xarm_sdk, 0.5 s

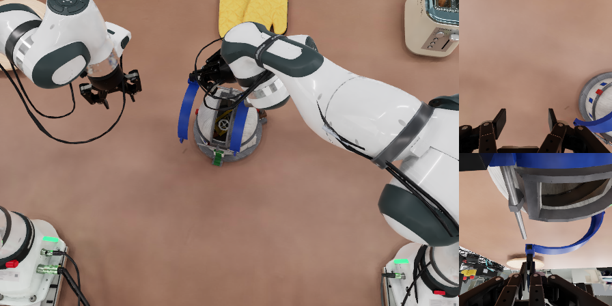R 440 96 215, 20 75 -62, -97 23 -3, 9. L 345 287 223, 2 1 -100, 36 -93 0, 65. Camera -143 -27 1090, 38 3 -92, 6 -100 0
right.set_servo_cartesian([439.8, 96.2, 215.5, -177.0, 51.3, -101.3])
right.set_gripper_position(86)
left.set_servo_cartesian([344.5, 286.7, 223.0, -180.0, -1.3, 20.8])
left.set_gripper_position(615)

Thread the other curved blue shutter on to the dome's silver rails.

right.set_servo_cartesian([440.4, 79.5, 215.5, -177.0, 51.5, -101.0])
right.set_gripper_position(3)
left.set_servo_cartesian([344.4, 286.6, 222.9, -180.0, -1.3, 20.8])
left.set_gripper_position(614)
